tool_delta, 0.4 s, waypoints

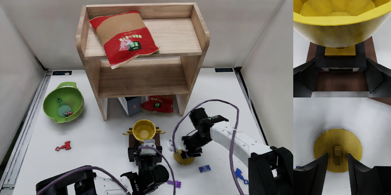R 182 800 254, -48 86 -15, -30 0 95, 36. L 5 766 273, -5 19 98, 100 -1 5, 78. Camera 831, 1 83 56, 100 -2 0

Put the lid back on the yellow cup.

R500500500500500500496 L496501500499498500460
